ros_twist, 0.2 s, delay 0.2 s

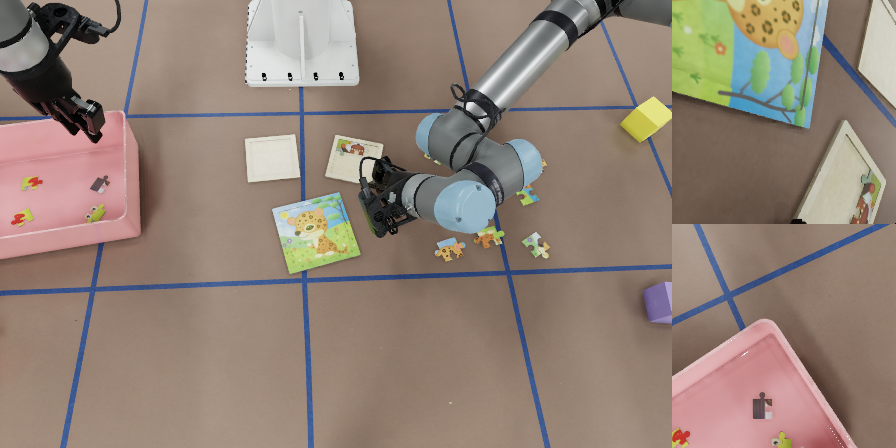R 379 -368 189, 0 0 -100, 42 91 0, 40. L 401 142 18, -57 -30 -76, -68 -35 65, 0. Camera 849 2 815, -41 6 -91, 6 100 4

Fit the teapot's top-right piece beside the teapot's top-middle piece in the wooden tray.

right_twist: {linear: {x: 0.030, y: -0.105, z: -0.322}, angular: {x: 0.00, y: 0.00, z: 0.00}}
right_gripper: {position: 0.040}
left_twist: {linear: {x: 0.000, y: 0.000, z: 0.000}, angular: {x: 0.00, y: 0.00, z: 0.00}}
left_gripper: {position: 0.000}
